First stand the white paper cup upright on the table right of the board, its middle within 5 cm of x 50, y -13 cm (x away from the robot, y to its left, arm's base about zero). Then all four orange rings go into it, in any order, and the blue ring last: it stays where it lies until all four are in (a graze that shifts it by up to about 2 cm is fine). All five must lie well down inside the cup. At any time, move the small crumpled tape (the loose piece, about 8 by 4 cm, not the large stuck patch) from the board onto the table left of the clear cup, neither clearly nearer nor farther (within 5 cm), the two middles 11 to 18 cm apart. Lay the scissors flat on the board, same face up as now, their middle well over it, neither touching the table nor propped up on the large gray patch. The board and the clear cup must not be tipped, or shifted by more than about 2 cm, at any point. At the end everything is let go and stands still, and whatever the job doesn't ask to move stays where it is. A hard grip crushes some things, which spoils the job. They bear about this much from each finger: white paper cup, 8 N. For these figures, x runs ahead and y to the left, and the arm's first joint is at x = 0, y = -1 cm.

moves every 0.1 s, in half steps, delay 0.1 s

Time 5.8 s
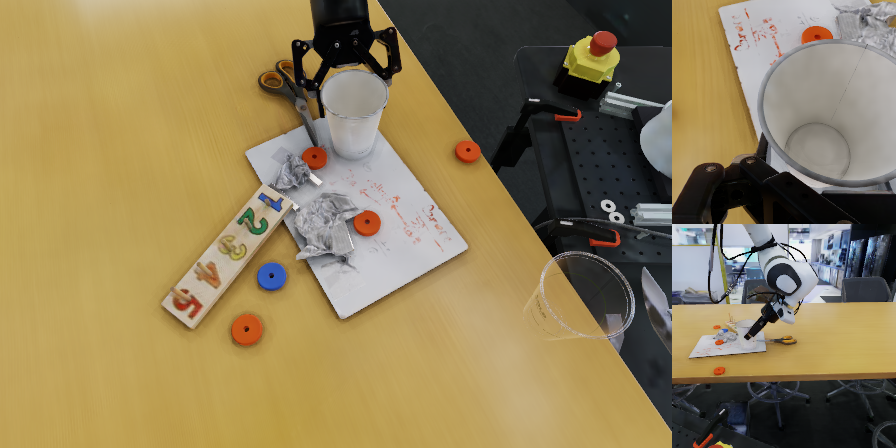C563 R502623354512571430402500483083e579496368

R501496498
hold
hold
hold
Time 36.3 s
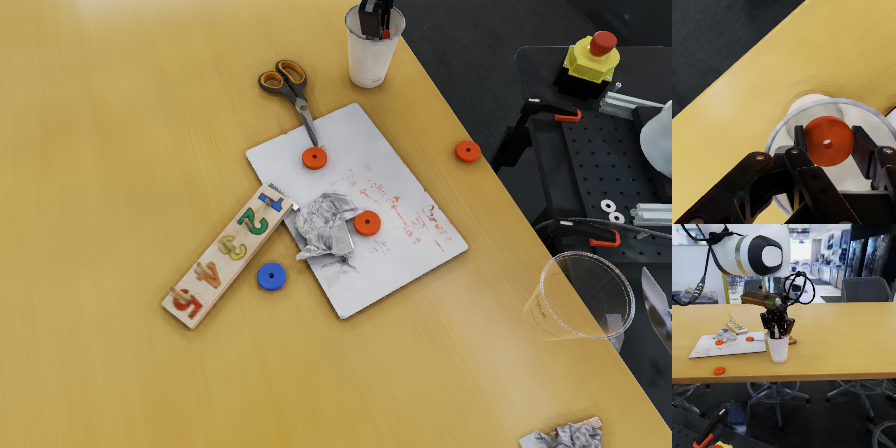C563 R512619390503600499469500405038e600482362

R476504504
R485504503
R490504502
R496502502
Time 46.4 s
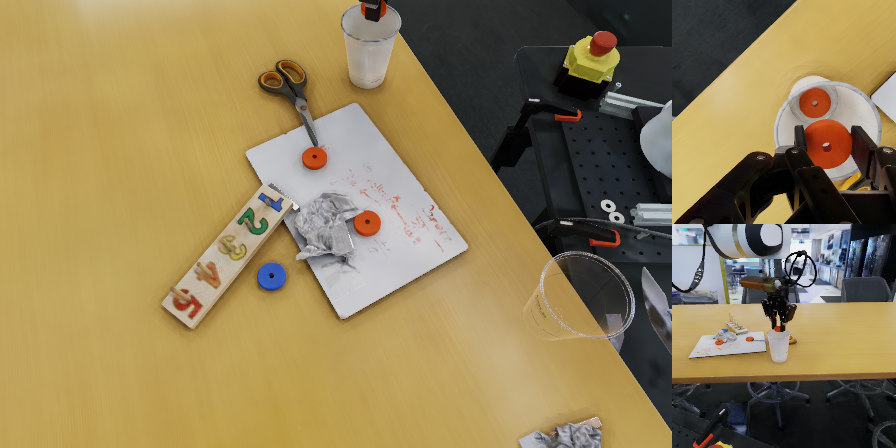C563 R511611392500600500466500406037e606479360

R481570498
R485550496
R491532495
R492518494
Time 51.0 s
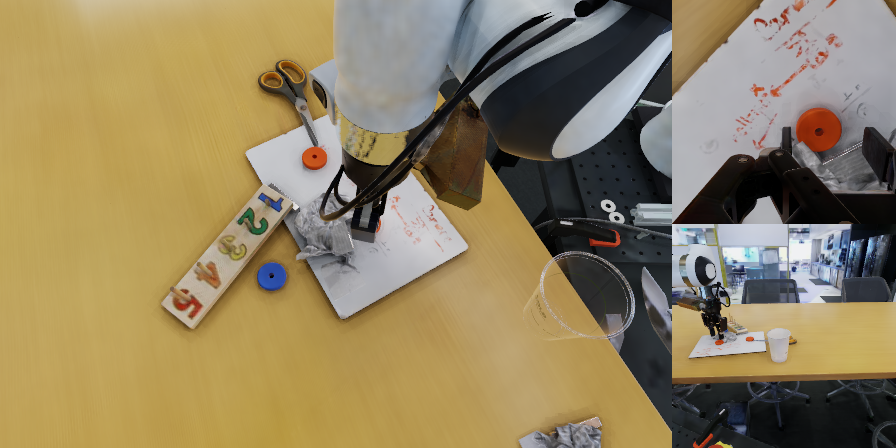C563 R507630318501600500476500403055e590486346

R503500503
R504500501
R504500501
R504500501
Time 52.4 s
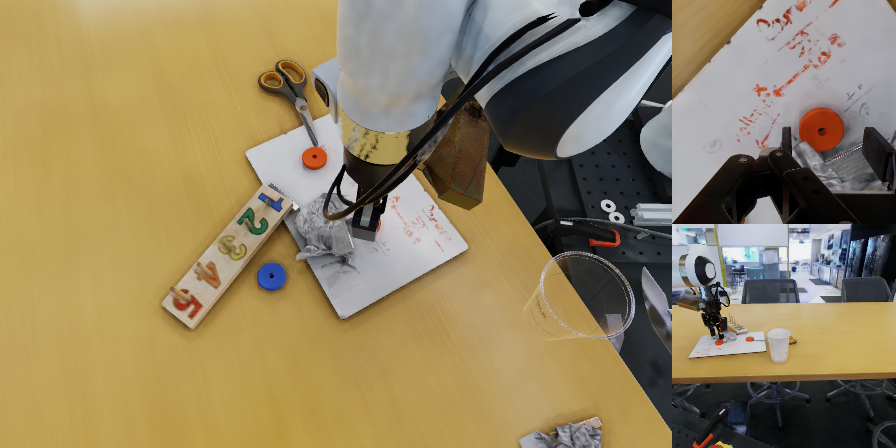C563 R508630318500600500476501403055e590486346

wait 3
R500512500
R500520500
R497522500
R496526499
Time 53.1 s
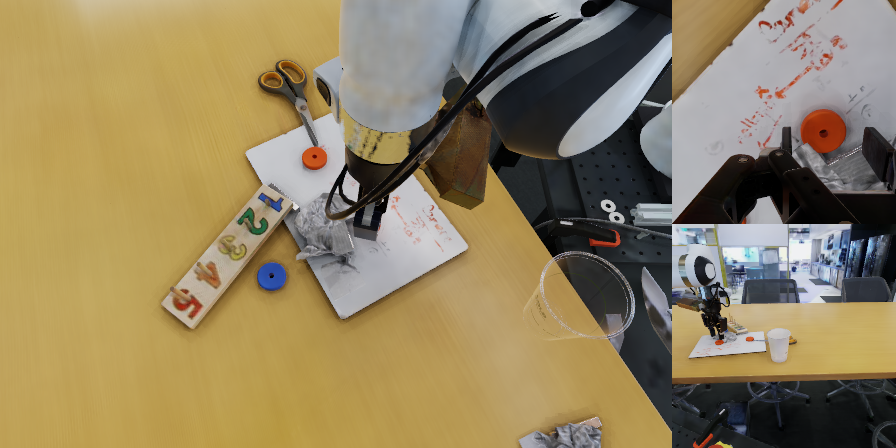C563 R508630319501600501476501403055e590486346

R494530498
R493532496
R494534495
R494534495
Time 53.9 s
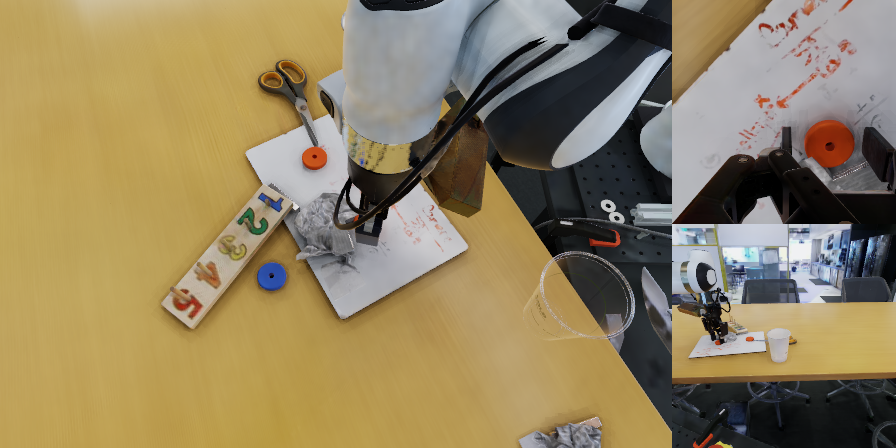C563 R509634319501600500476501403055e588488346

R491514495
R490514497
R490514497
R490512497
R490510497
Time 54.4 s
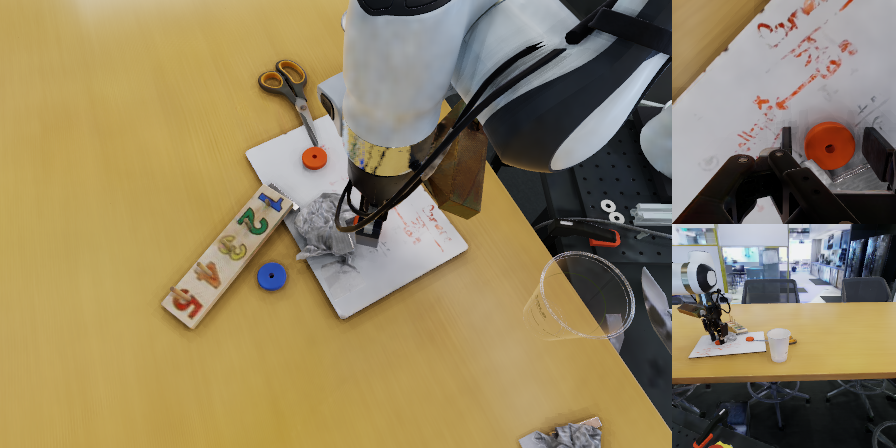C563 R509636319500600500476501403055e587488346

R491506498
R494502498
hold
hold
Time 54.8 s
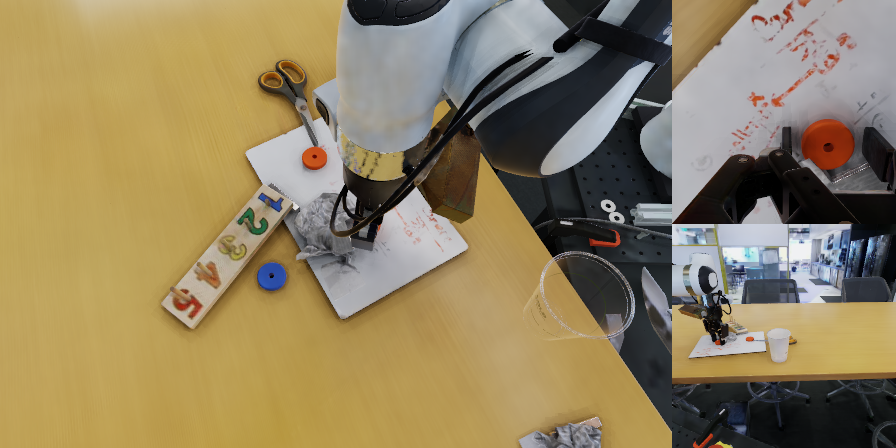C563 R507637318501600500476500403055e585489346

hold
R504498501
R504498501
R504498501
R504498501
R503498503
R503498503
R503498503
R503498503
R503498503
R503498503
R503498503
R503498503
R503496503500498500460
R502496501500498500460
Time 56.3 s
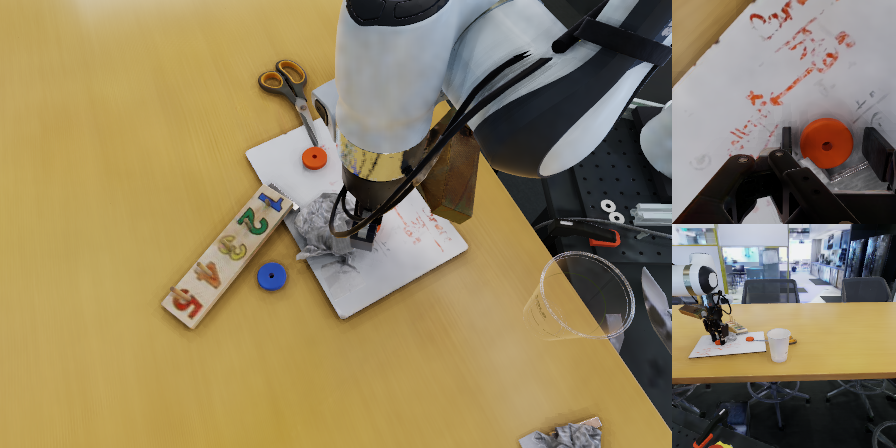C563 R507637318501600500476500403053e585489346

R502496501500498500460
R502496501500498500460
R503498503500498500464
R502498501500498500464
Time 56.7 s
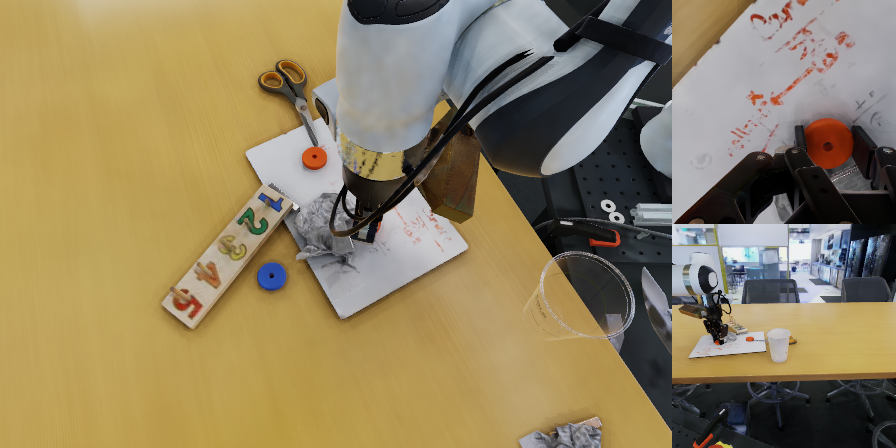C563 R507636318500600500476500403037e585489346

R507470495500500500464
R510440488
R511406514
R514380540
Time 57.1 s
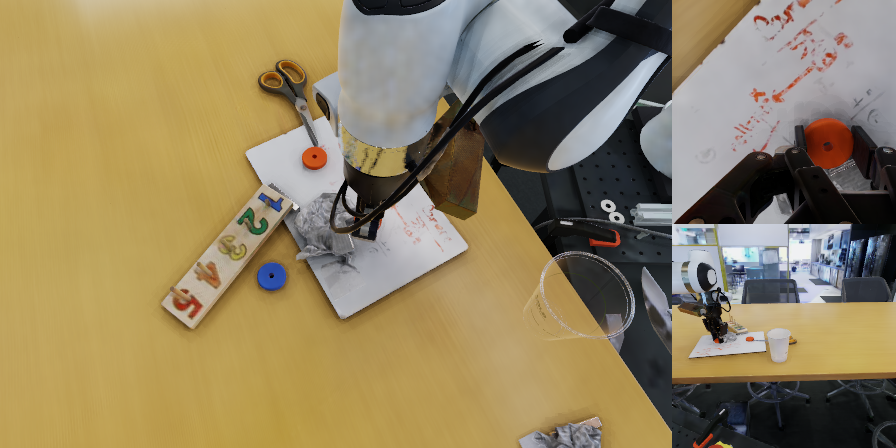C563 R507631318500600501476501403037e590486347

R512392590496504499490
R511414628496504499490
R512438649496506499490
R511454657497506497490
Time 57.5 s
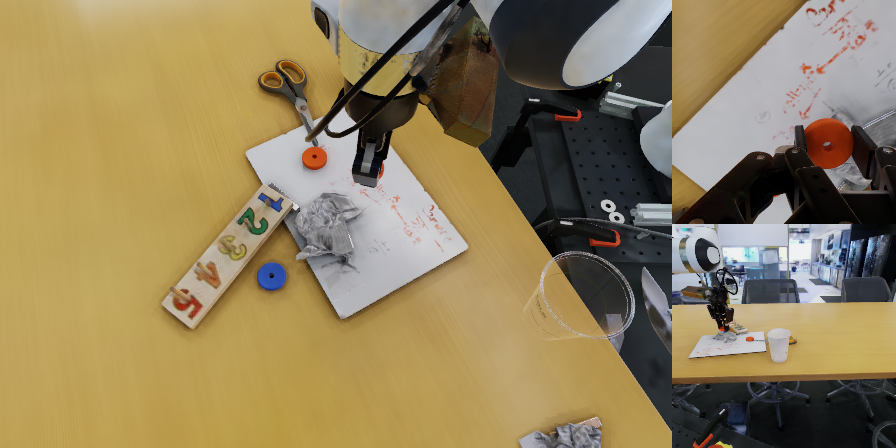C563 R507617332499600502475501403037e600481349

R508458651496506499490
R505458646494506498490
R501456643494504498490
R499454644496504499490
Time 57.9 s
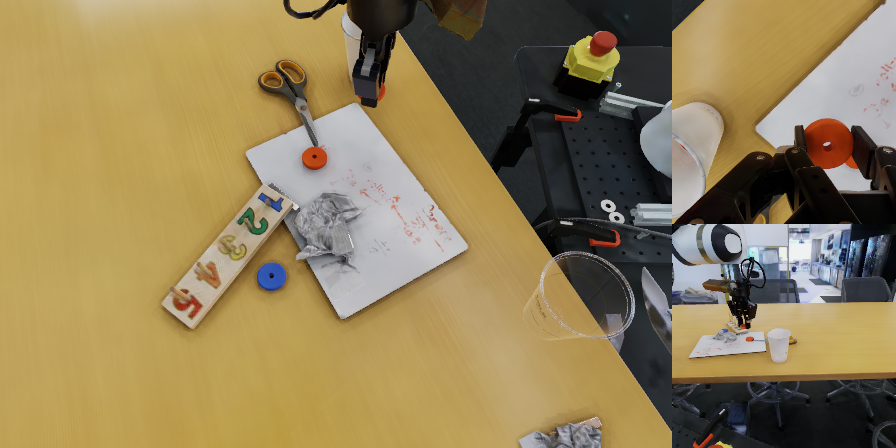C563 R509610361500600502471502404037e607478354

R493452641494504501490
R488452640494504501490
R486476618493504499490
R485500594493504499490
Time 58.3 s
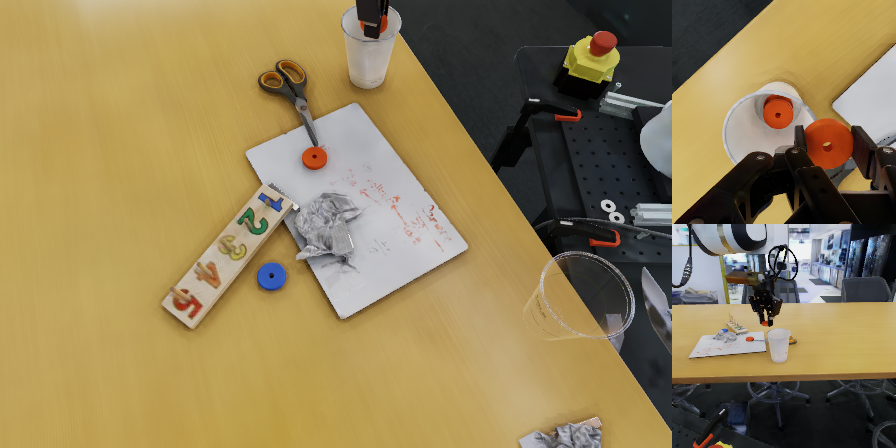C563 R510604382500600502469502405037e610478357

R482538550493502499490
R479570519494500498490
R474582500
R471584494
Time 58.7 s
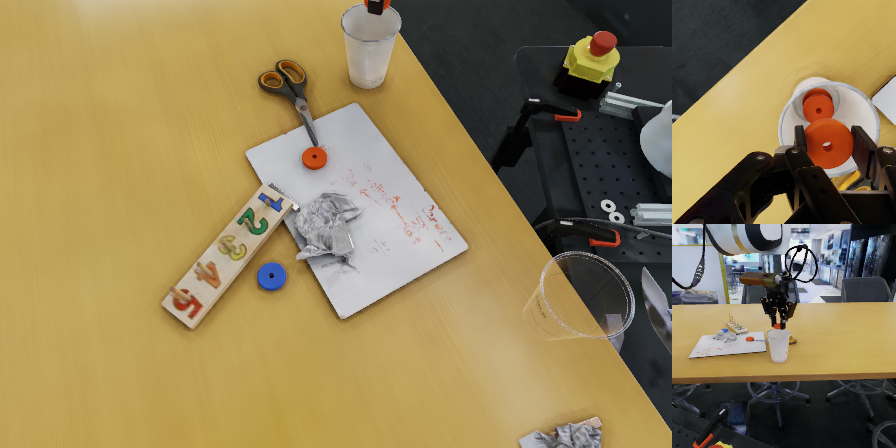C563 R512606392501600502468502405037e608478359

R473578496
R475572495
R479550494
R485534493
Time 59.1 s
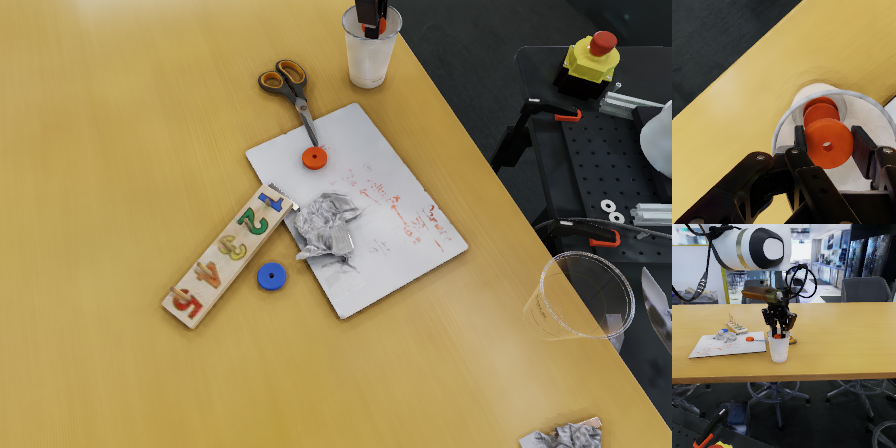C563 R511616392503600501468502405037e602481361

R485520493
R482512493498500506490
R482510493498500506490
R482510493
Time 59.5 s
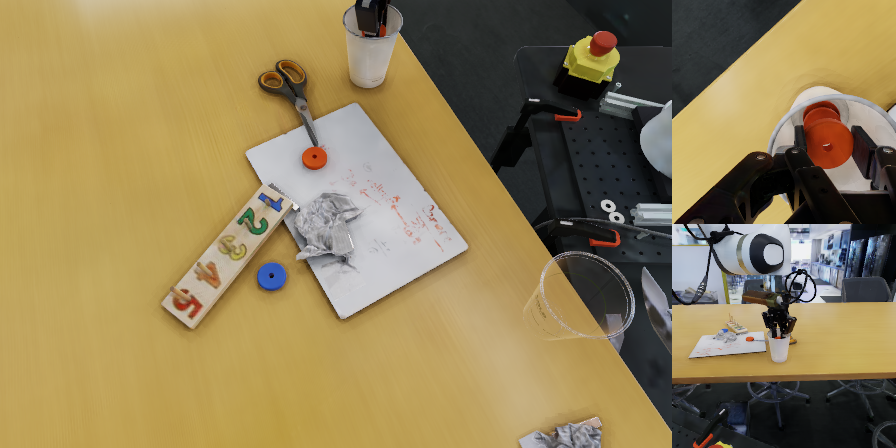C563 R511618392502600501468502405037e600482362

R485510493
R488510495
R493508496
R494504501
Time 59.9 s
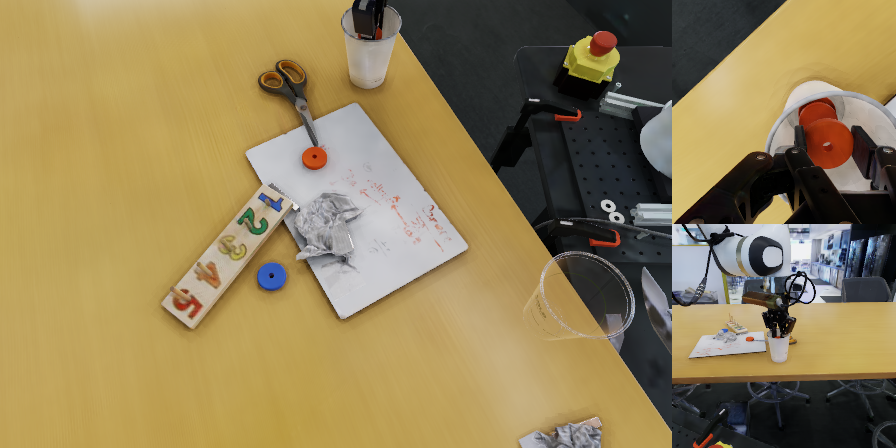C563 R510620391500600500468500405037e599482362

R496500502
R496498502
R496496502
R497498500
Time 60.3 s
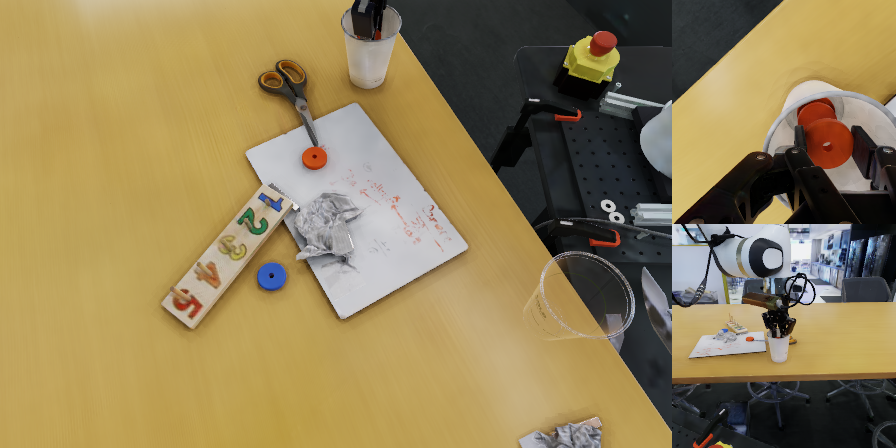C563 R510620391500600500468500405037e599482362

R499498502
hold
hold
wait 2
R503500500498500499514
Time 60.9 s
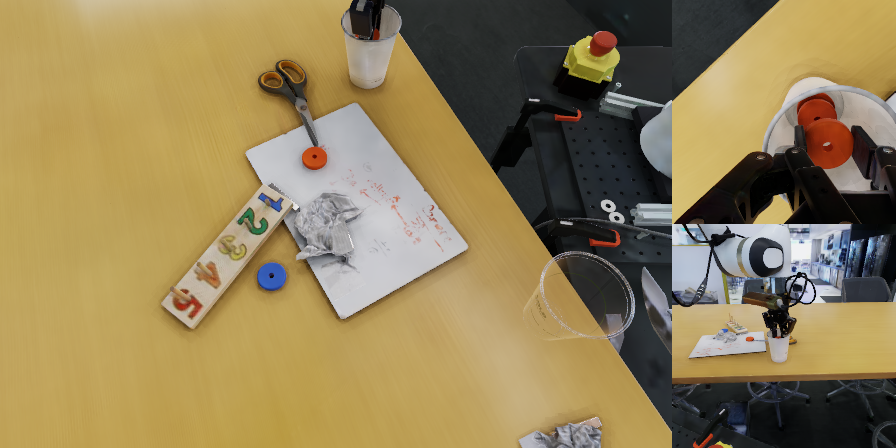C563 R509620391500600500468500405037e599482362

R503498500498500499508
R503464500500482497508
R502428501501464498500
R498390493500448500500
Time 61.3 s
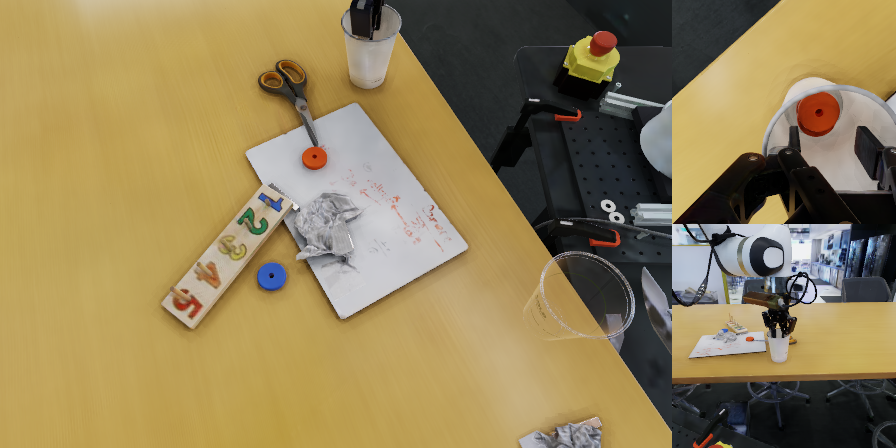C563 R509619391500600499472500404045e599482362

R498362483500436500500
R485402446500430500500
R471452412502428501500
R460506387500428500518
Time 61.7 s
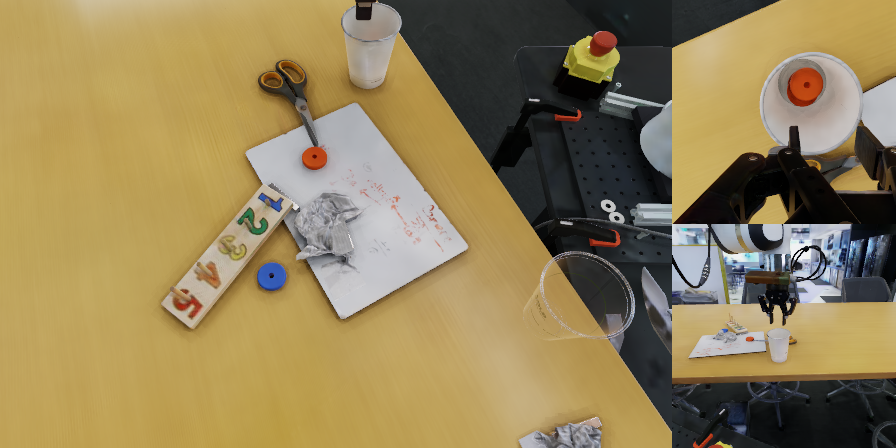C563 R504602386500600500509500400045e605479359

R454542377501426498518
R444554382501426498515
R433558389502426501506
R427560396503426503500
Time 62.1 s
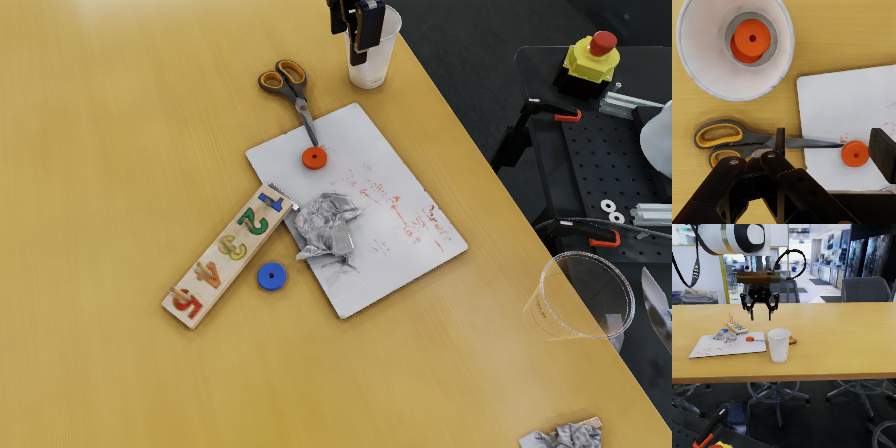C563 R500607367501600498542498409063e601481357

R423558398503426503500
R432574413503436503500
R437588428503448503500
R456600462505468504500
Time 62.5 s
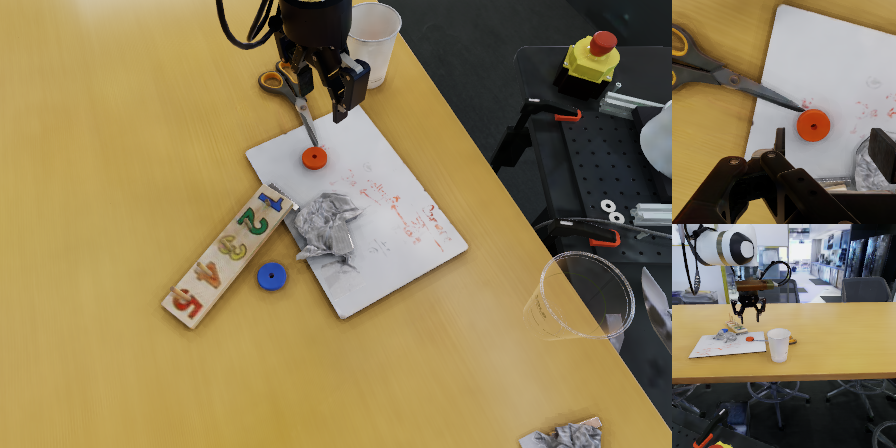C563 R490617348502600498573497432063e589487356

R470606486505482504500
R483590502503490505500
R492572506503494505500
R494548508503496505500
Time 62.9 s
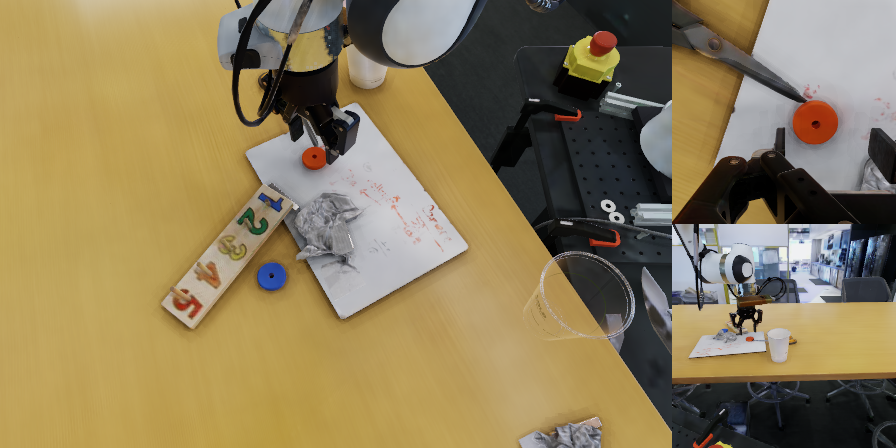C563 R489632345503600498577497437063e580493356

R496532507503498505500
R494516508503498505500
R494506508506498505500
R494502508506498505500
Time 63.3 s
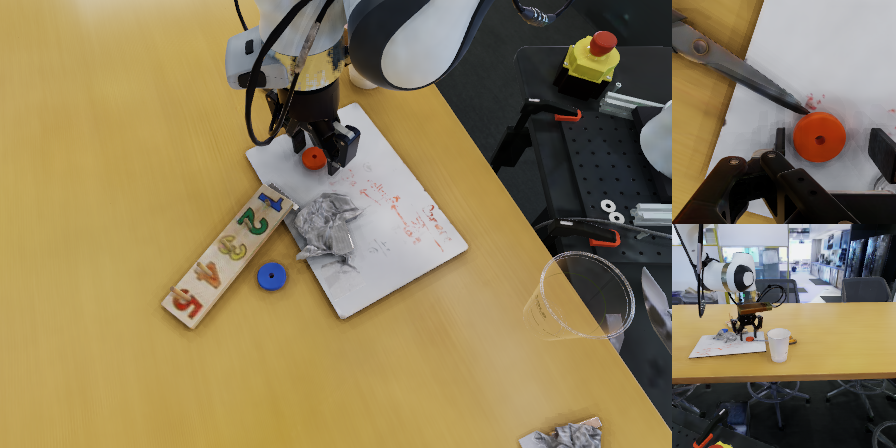C563 R489636345503600498577496437063e577495357

R494500508506498505500
R494500508505498504500
R494500508503498505500
R495500506
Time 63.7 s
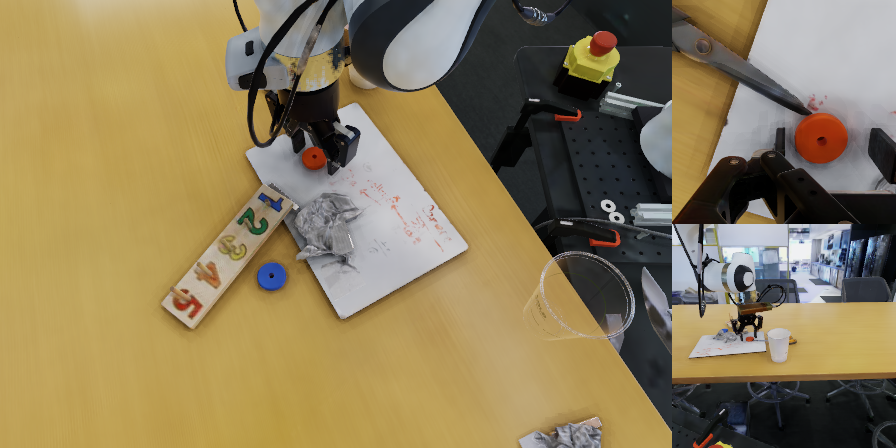C563 R489636345502600498578497438063e577495357

R497500503
hold
R506502499
R506502499
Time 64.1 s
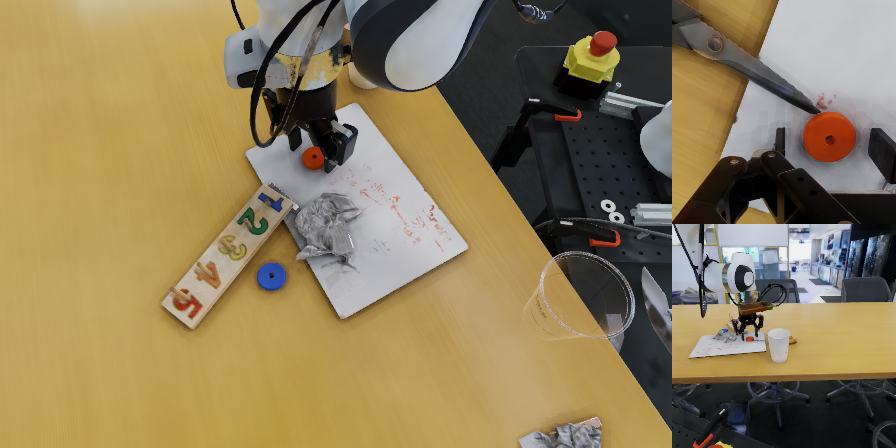C563 R488636346501600499579499438063e577495357

R504500501
hold
hold
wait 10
R502496501500500500460
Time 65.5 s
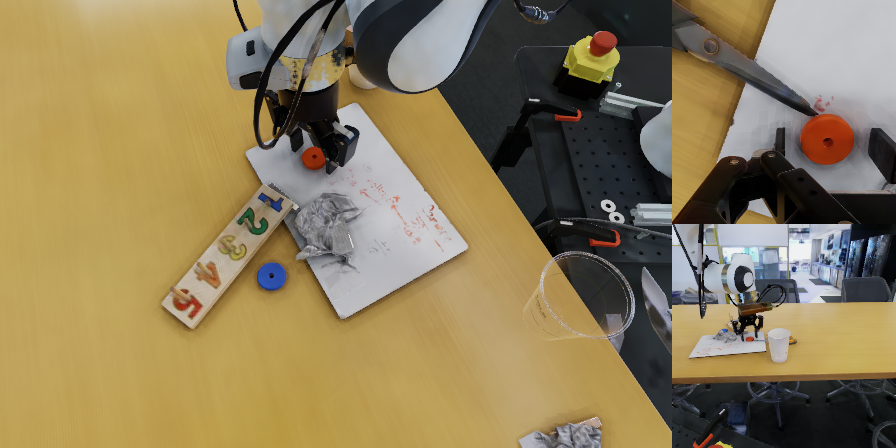C563 R488637346501600499578499438063e577495357

R503498500500500500460
R503498500501500498460
R503500500501500498460
R503500500501500498460
